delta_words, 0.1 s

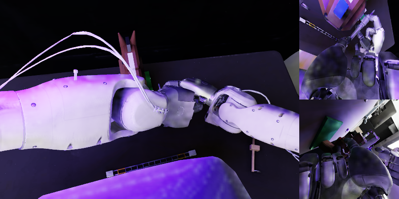R 46 700 321, -80 58 -15, 18 0 -98, 25, tips -48 -75 194, -45 -110 198, -27 -77 97, -7 -80 92, 12 -87 82. L 51 610 246, -8 90 43, 98 -1 21, 24, tips -46 75 188, -44 111 193, -27 81 96, -7 82 90, 12 88 79. Camera 798, 0 91 42, 100 0 0

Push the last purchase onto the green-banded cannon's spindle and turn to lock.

R right 3 up 2 away 1 open 2t500499500i500501500 L up 14 tipaway 0 open 3t500501500i500499500m500500500
